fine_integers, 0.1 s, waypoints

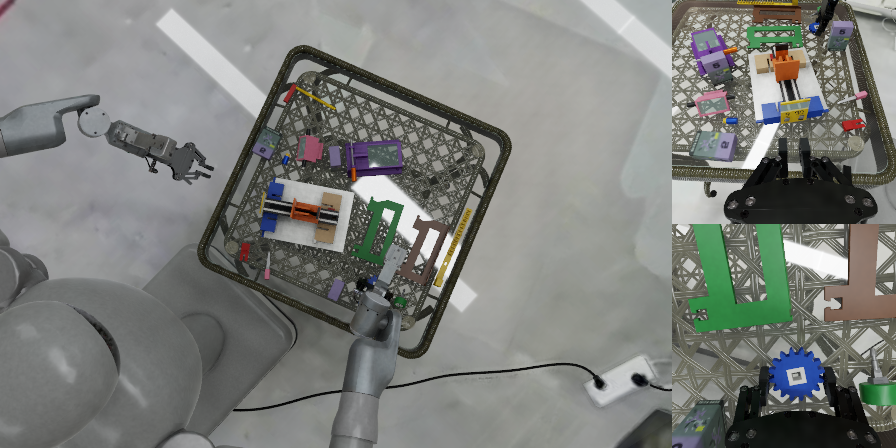R 475 -267 15, 24 8 -97, 32 -95 0, 51. L 382 197 184, 37 -79 -49, -91 -42 -1, 12. Camera 414 -191 1491, 7 7 -99, 71 -70 0
47545,-26732,1524,-30372,-4935,-3959,5104,38175,19747,18353,19552,-12617,11520,1179

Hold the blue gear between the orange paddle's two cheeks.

47487,-26069,4789,-30309,-5105,-4017,976,39498,19447,21020,20043,-11577,10246,2132
